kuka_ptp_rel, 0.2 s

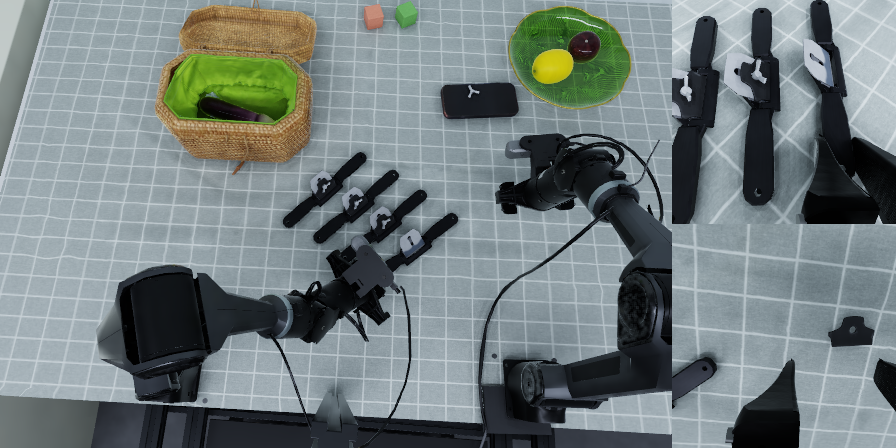R joints -1 99 -54 -1 43 -8, 317 -300 48, 14 -2 -99, 12 -99 4, 68. L joints -71 104 -34 -45 -23 26, 174 -37 16, 44 -52 -73, -76 -65 0, 24. Camera -4 32 878, 30 1 -95, 5 -100 0

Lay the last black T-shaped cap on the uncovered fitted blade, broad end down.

R: PTP_REL {A1 -1.59, A2 2.42, A3 -2.79, A4 0.82, A5 2.50, A6 -1.25}
R: GRIP(69.7)
L: GRIP(1.0)
